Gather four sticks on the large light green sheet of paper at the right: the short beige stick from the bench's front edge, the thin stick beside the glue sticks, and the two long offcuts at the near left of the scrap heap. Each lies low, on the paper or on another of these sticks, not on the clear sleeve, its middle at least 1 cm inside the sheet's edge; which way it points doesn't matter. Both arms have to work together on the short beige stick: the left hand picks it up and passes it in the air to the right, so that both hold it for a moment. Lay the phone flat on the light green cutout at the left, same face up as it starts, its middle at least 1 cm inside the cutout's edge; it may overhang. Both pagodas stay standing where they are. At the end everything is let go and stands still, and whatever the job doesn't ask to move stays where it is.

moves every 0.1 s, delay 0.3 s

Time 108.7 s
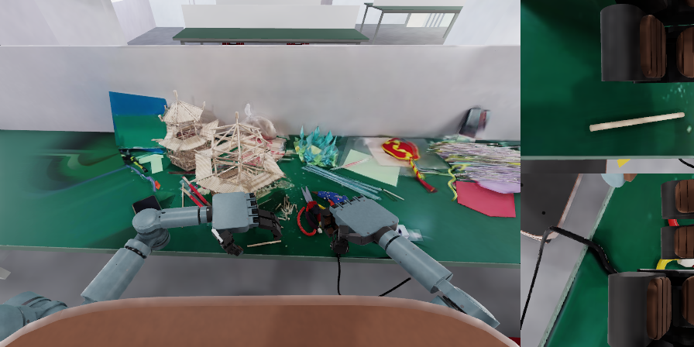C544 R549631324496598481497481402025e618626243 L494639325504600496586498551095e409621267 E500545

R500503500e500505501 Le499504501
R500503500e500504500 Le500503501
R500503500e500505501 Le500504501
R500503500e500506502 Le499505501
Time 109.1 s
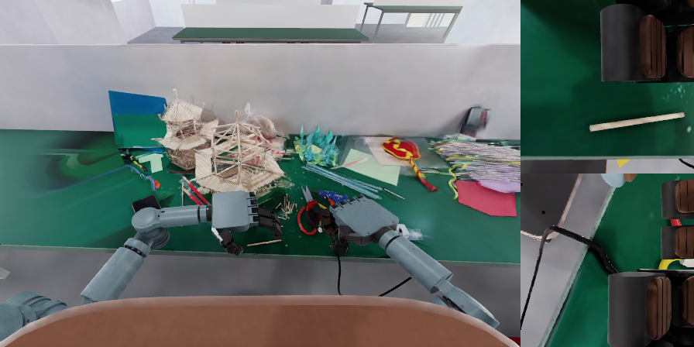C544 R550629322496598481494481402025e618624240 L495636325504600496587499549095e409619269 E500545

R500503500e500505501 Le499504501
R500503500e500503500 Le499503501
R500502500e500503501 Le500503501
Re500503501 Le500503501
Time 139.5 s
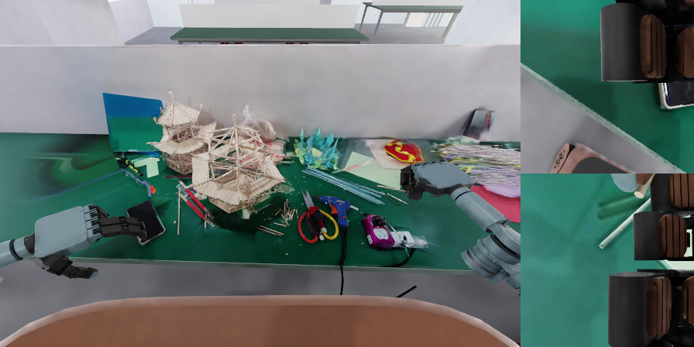C544 R628631365500600499465499406002e647611244 L407633315499600497558503581118e360613229 E500545

B518501498
B518501497
B519501497
B519501497
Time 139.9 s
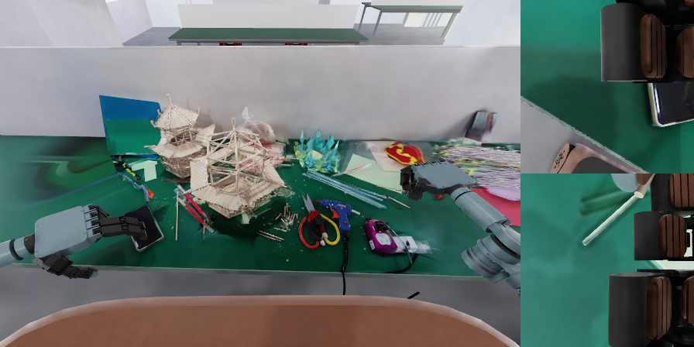C544 R623631363500600499466499406002e643611242 L402633312499600497558503582118e357613226 E500545

B519502497
B518502498
B518502498
B518501498
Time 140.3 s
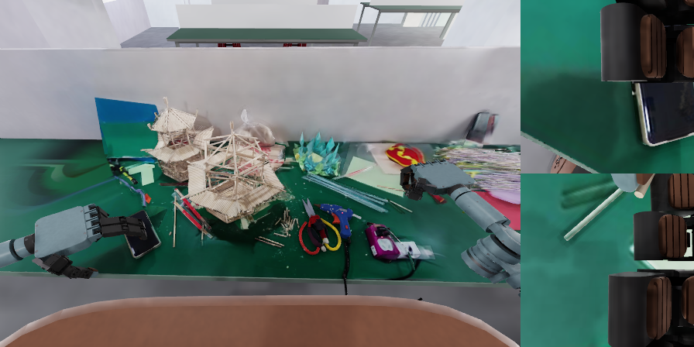C544 R624631369500600499466499406002e644610249 L403632317499600497557503582118e358612230 E500545

B518501497
B518501497
B518502497
B518502497
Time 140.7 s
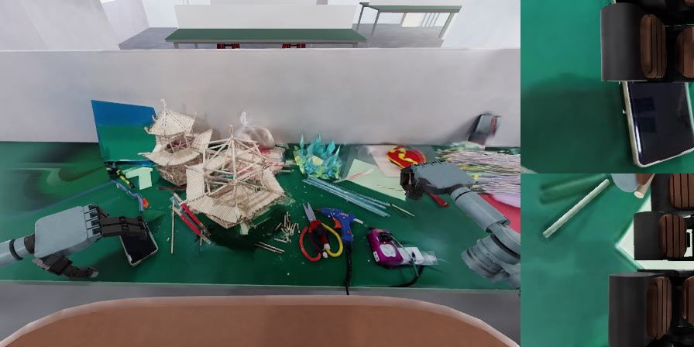C544 R622633364500600499466499406002e642613243 L401635311499600497557503582118e356615225 E500545

B518502498
B518501498
B518501498
B519501497
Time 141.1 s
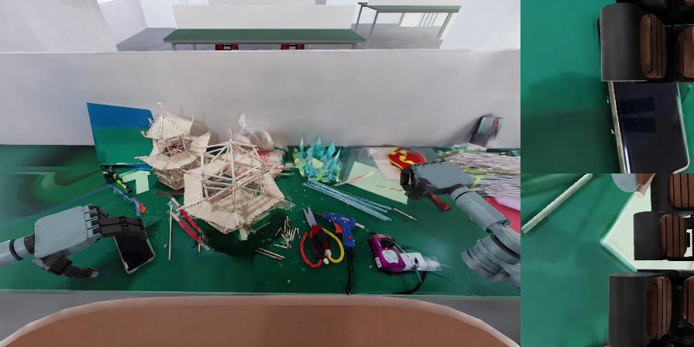C544 R622633364500600499466499406002e642613243 L402635311499600497557503582118e356615225 E500545

B519501497
B519502497
B518502497
B518502498
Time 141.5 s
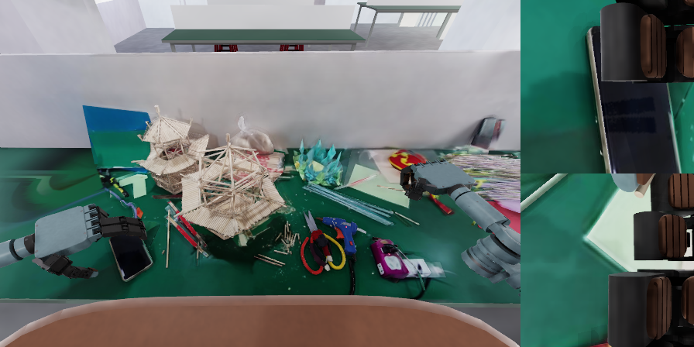C544 R622633366500600499465499406002e641613245 L401634316499600497558503581118e355614230 E500545

B518501498
B513501498
B509501499
hold
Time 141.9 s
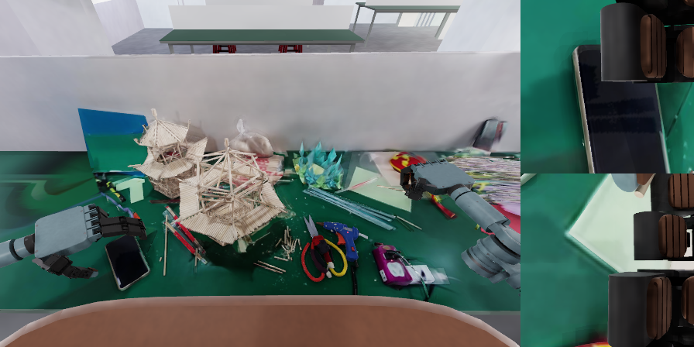C544 R622633366500600499466499406002e642613245 L401634314499600497557503582118e356614227 E500545

hold
hold
hold
hold
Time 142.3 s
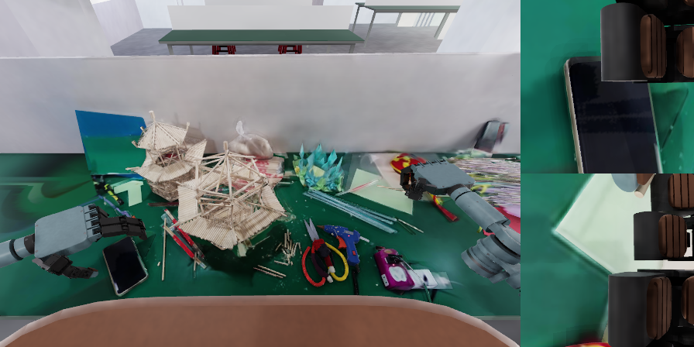C544 R622632361500600499466499406002e641612240 L401634309499600497558503582118e355614223 E500545

R501504504
R502508507
R503515514
R505519520501500499500
R505521521
R503522521
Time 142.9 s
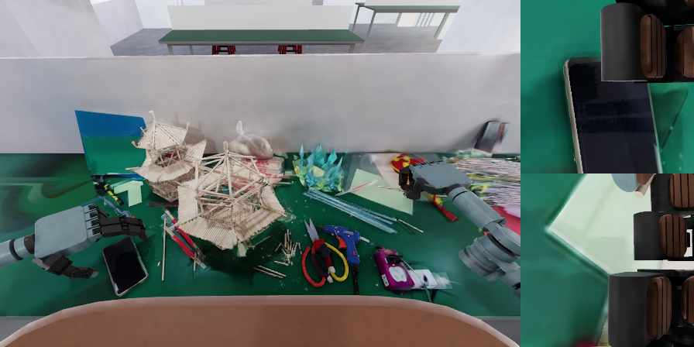C544 R623634363500600499466499406002e639613242 L401634309499600497558503582118e355614223 E500545

R502519514
R500516508
R500511503
R499507501
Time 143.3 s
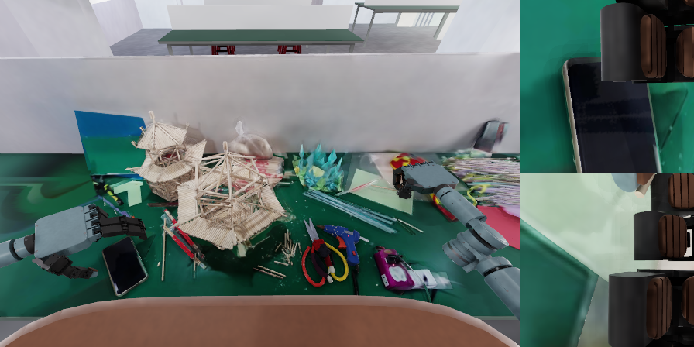C544 R625642371502600500466500406002e630618249 L401634309499600497558503582118e355614223 E500545

R500503500500500500514
R500502500500500500511
hold
hold
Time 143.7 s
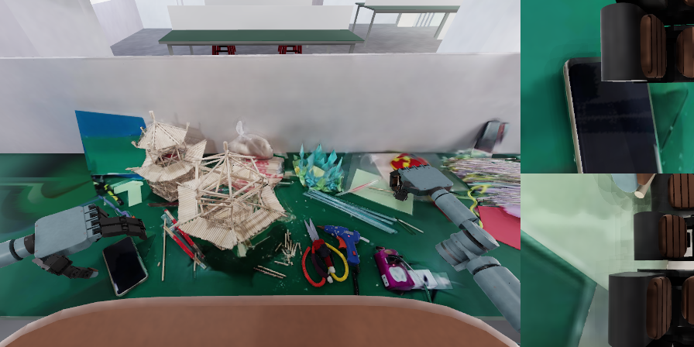C544 R625647373501600500466500406004e626620251 L401634309499600497558503582118e355614223 E500545

hold
hold
R500499500500500500508
R500498500500500500508
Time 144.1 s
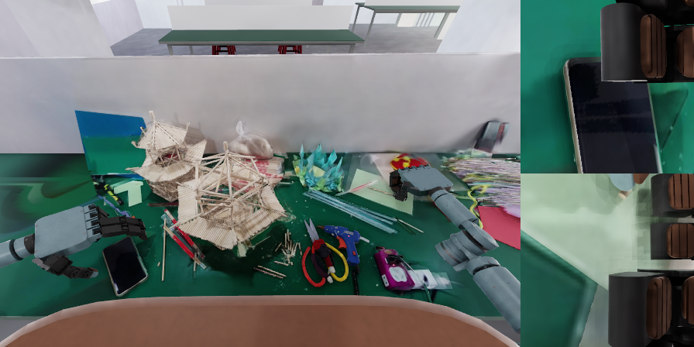C544 R625647373501600500466500406010e625620251 L401634309499600497558503582118e355614223 E500545

R500498500500500500510
R500497500500500500507
R500491500500500500509
R500485500500500500507
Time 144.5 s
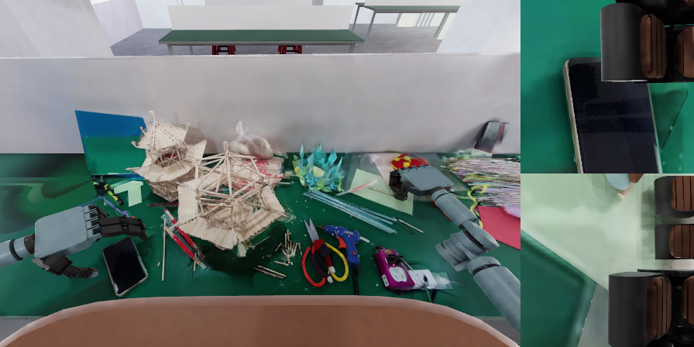C544 R625647373501600500466500406017e626620251 L401634309499600497558503582118e355614223 E500545

R501490500
R501497500
hold
hold
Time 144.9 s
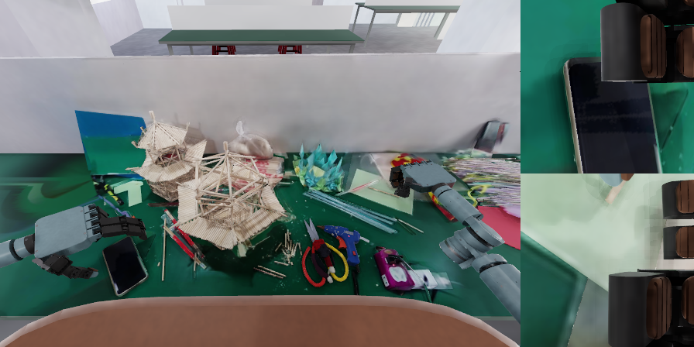C544 R625643373501600500466500406027e629618251 L401634309499600497558503582118e355614223 E500545

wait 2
R500495497
R499490494
R493485485500497500500
R486481477500494500500
R474486466499489500509
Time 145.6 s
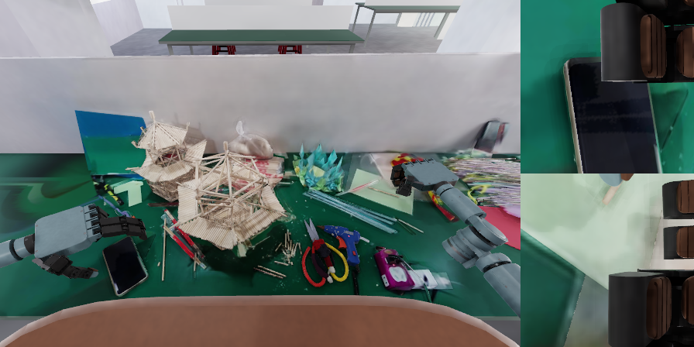C544 R625641373501600500466501406027e631617250 L401634309499600497558503582118e355614223 E500545

R464492459499486500509
R460496456499485500510
R457497455499484501507
R456497454499483501510
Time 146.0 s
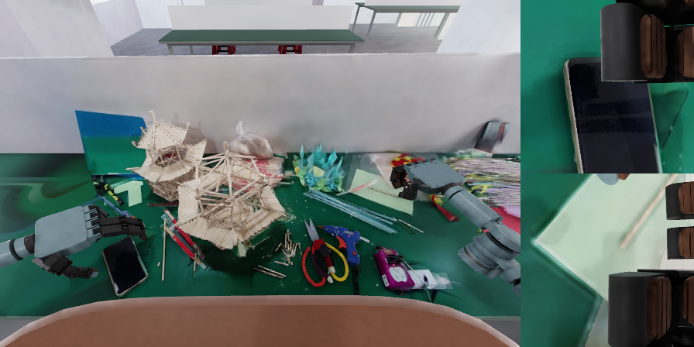C544 R616633361500600500477500403033e641612241 L401634309499600497558503582118e355614223 E500545

R456497454499483501508
R456497455499483501510
R456497455499483501507
R456497455499484501510
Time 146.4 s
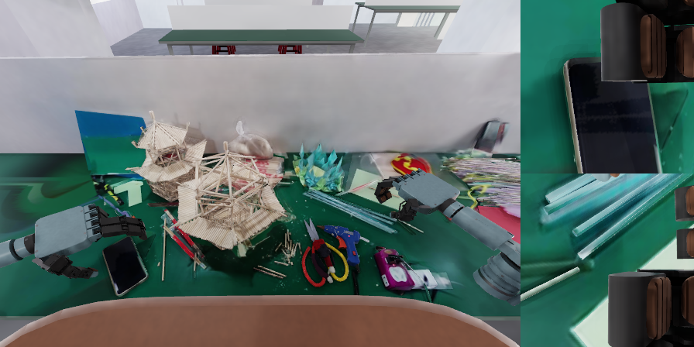C544 R597631342499600499501499400045e647608231 L401634309499600497558503582118e355614223 E500545

R456497455499484501508
R456497456499483501510
R456497457499484501507
R454500464500485501510
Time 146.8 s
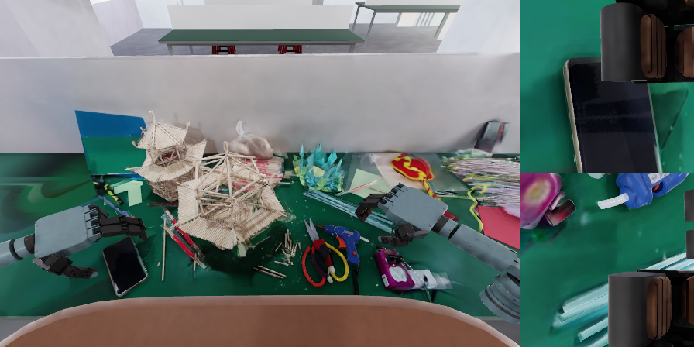C544 R578629323497600497526498403057e649604225 L401634309499600497558503582118e355614223 E500545

R451503471500486502508
R450506480500488502511
R449508484501489502508
R448509486501489502511
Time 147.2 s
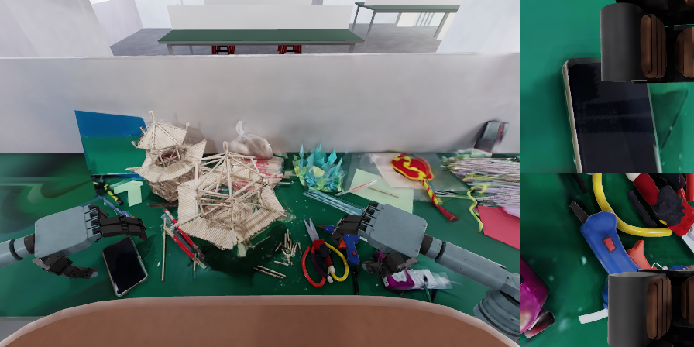C544 R559629306497600495548497412069e649604227 L401634309499600497558503582118e355614223 E500545

R447509487501489502508
R449508488501489502510
R452508489501490502507
R465506492501493501506
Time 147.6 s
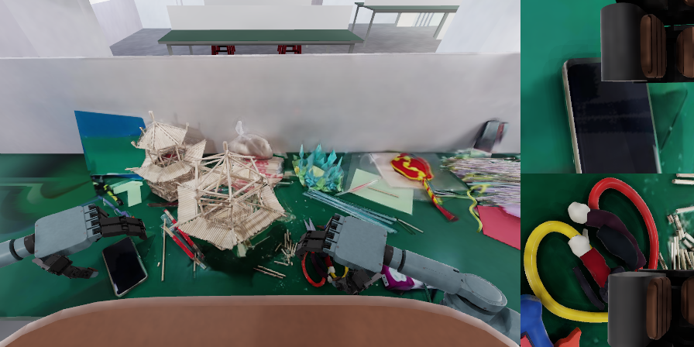C544 R540632300495600495561499420081e643610235 L401634309499600497558503582118e355614223 E500545

R476503494501495501500
R489502497
R497501499
hold
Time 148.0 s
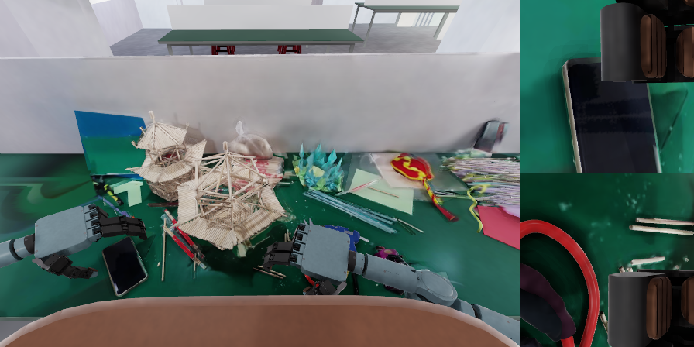C544 R520636295493600495571502430091e632616245 L401634309499600497558503582118e355614223 E500545

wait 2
R496502501499500498500
R493503502499500497500
R487507504499500495492
R481510506498500493492
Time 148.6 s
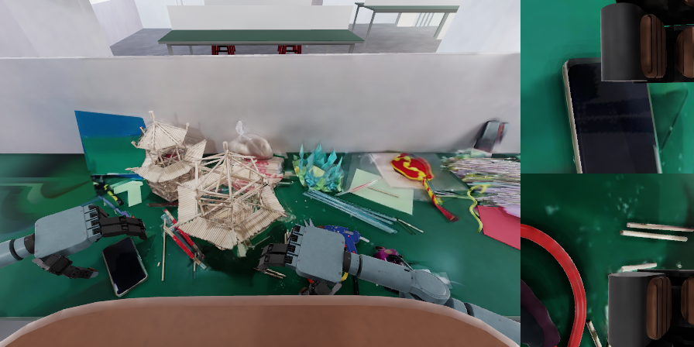C544 R518636295493600496572502431091e630617246 L401634309499600497558503582118e355614223 E500545

R481510507498499493491
R483511506499499494500
R488511504500499496500
R493511501499500498500
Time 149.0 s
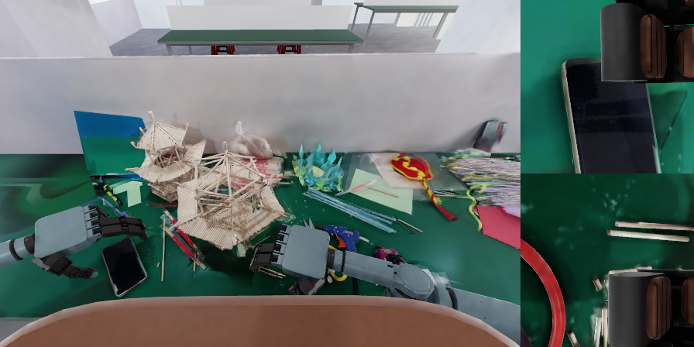C544 R512639296501600492572494431083e628614259 L401634309499600497558503582118e355614223 E500545

R498508501
R499506500
R500503500
hold
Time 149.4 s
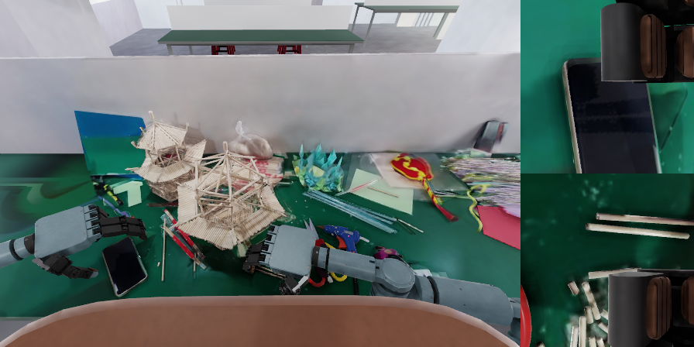C544 R507644298506599491572489431079e624612266 L401634309499600497558503582118e355614223 E500545

hold
hold
R501502499501499500500
R502504498
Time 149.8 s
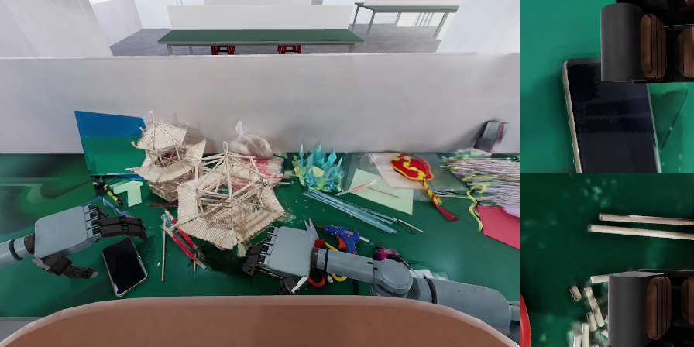C544 R507645298506599490572489431079e623613265 L401634309499600497558503582118e355614223 E500545

R501504499
R500504500
R500503500
R500502499
R499501497
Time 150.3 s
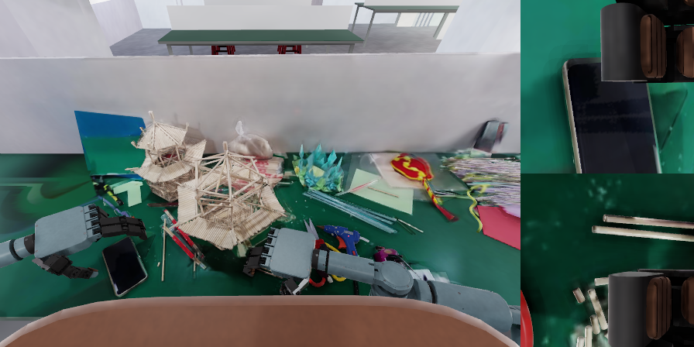C544 R508646298506599491572489432079e623613264 L401634309499600497558503582118e355614223 E500545

R498501495
R499501494
R499501493
R500501491
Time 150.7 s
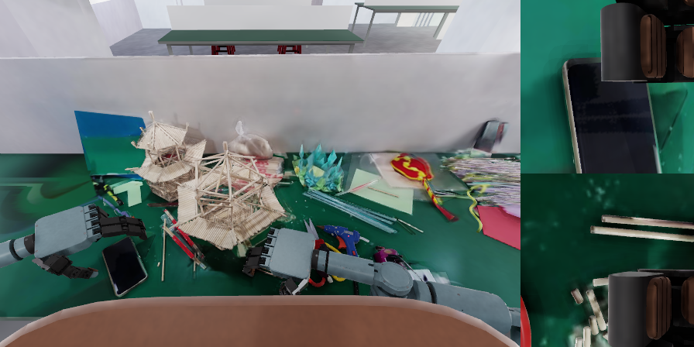C544 R507646298506599492572490431079e623614263 L401634309499600497558503582118e355614223 E500545

R501501490
R500500500500500500500
R500500500
R500501495
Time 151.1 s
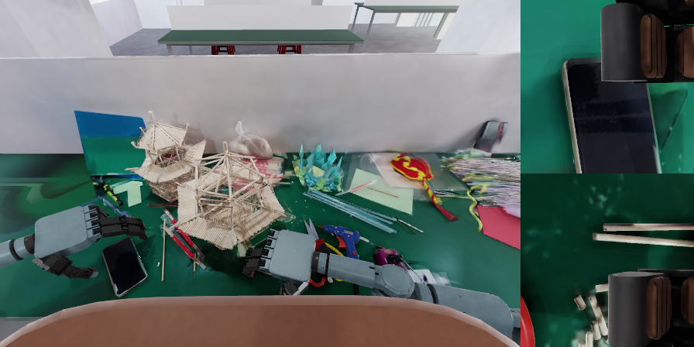C544 R508646296506599492572490431079e623614263 L401634309499600497558503582118e355614223 E500545

R500501496
hold
hold
hold
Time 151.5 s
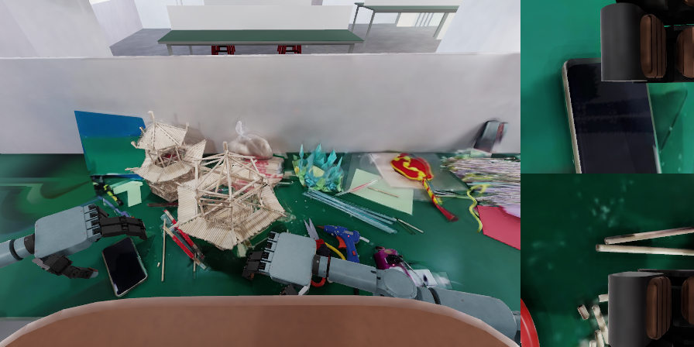C544 R508646295506600492571490431080e624614262 L401634309499600497558503582118e355614223 E500545

hold
R499500500499499500500
R499499500
R499500498
R499500496
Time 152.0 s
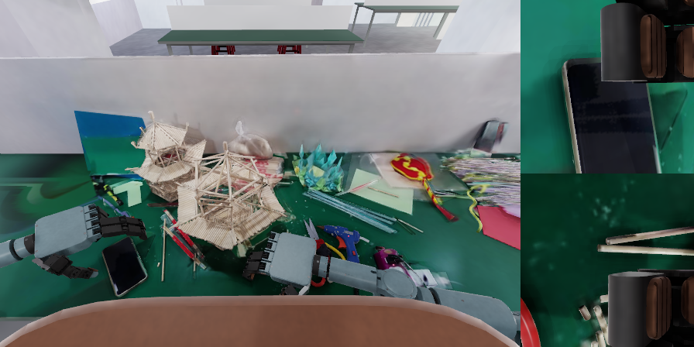C544 R508646295506599492571490431080e624614262 L401634309499600497558503582118e355614223 E500545

R500500494
R500500493
R504500493
R507500492
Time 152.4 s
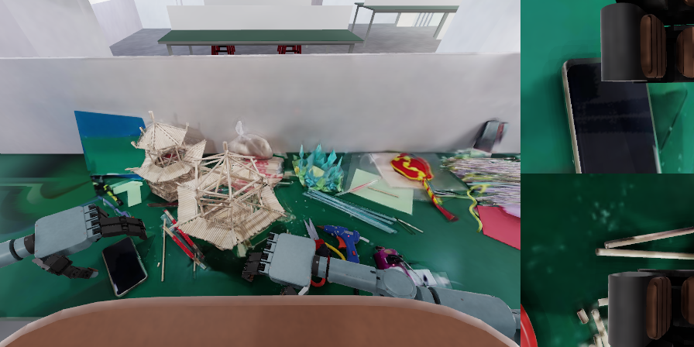C544 R507646294507599492572490431080e624614262 L401634309499600497558503582118e355614223 E500545

R511500492
R512500492
R512501493499499500493
R511501493499499500493
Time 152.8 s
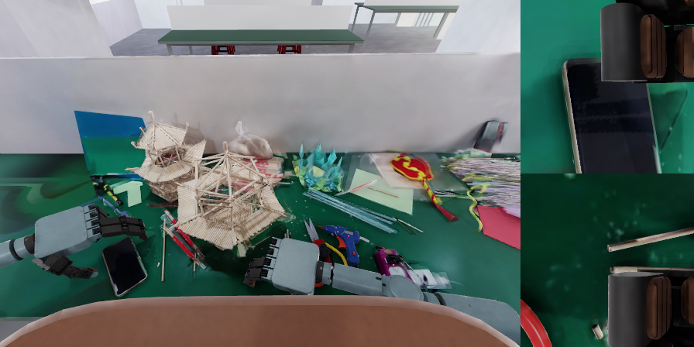C544 R509646291507599492572489432080e626614261 L401634309499600497558503582118e355614223 E500545

R506500497
R502500499
hold
hold
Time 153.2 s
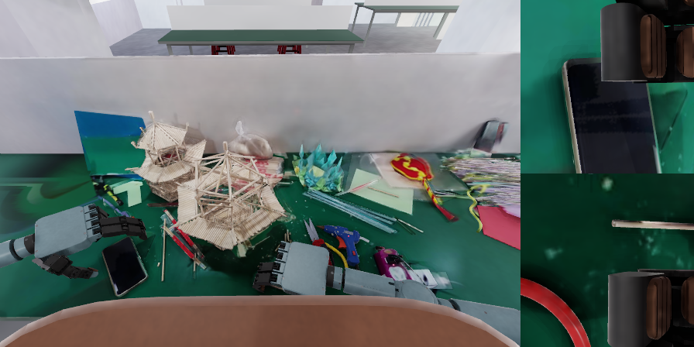C544 R514645288507599491572489432073e630613257 L401634309499600497558503582118e355614223 E500545

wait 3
R502499501
R505499502500499499500
R506500501500498498500
R505500500500498497500
R500500501500499498485
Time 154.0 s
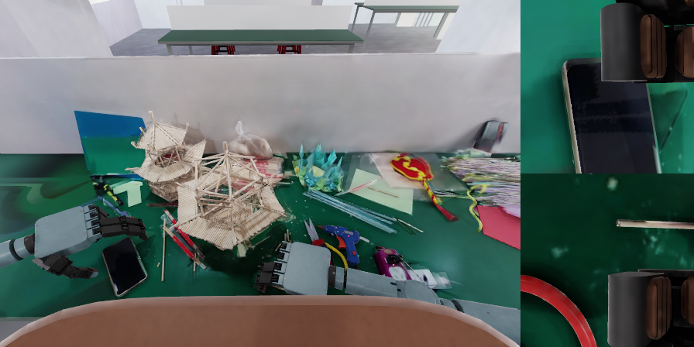C544 R515645288507599491573489432073e631612257 L401634309499600497558503582118e355614223 E500545

R496502502500499499485
R493503502500500500487
R491503503500500500489
R490503502500500500485
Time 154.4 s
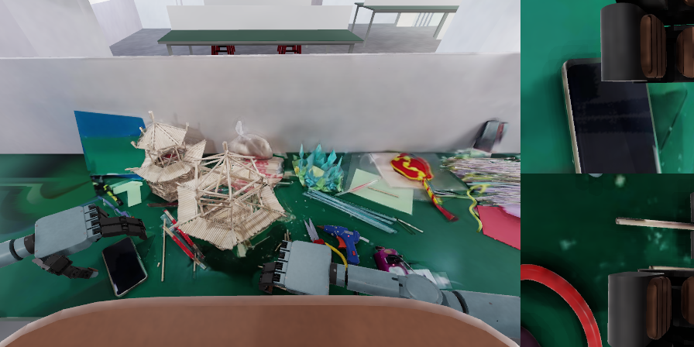C544 R516645288510599491574487434058e632609262 L401634309499600497558503582118e355614223 E500545

R490503503500500500491
R491503502500500500492
R492503502500500500494
R492504502500500500490
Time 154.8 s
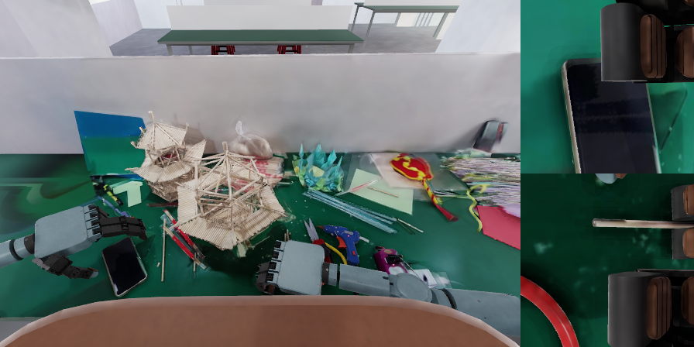C544 R513646289510599491574486434038e629610263 L401634309499600497558503582118e355614223 E500545

R492505502500500500493
R492505502500500500491
R493504502500500500494
R494504502500500500495
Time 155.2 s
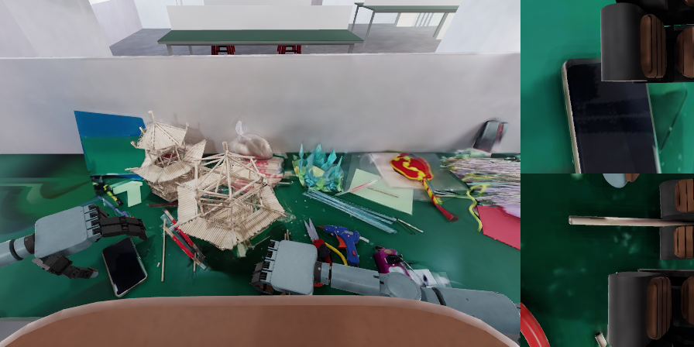C544 R509647290510599491574486434023e626612264 L401634309499600497558503582118e355614223 E500545

R494505502
R497503501
hold
R500495500
